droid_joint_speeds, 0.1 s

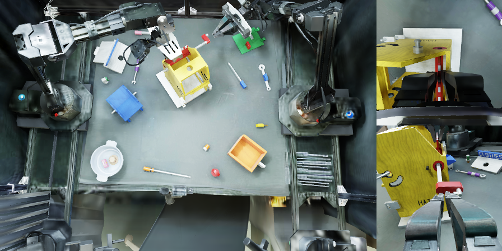R joints -66 36 12 -97 -96 49, 262 -109 141, -57 82 -1, 82 56 -14, 0. L joints 24 15 -7 -8 81 169, 150 53 179, -13 -6 -99, 82 56 -14, 3. Camera -267 -11 1064, 19 0 -98, 2 -100 1

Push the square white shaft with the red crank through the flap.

[0.04, 0.00, 0.00, 0.02, 0.02, 0.00, 1.00, 0.00, 0.00, 0.00, 0.00, 0.00, 0.00, 1.00]
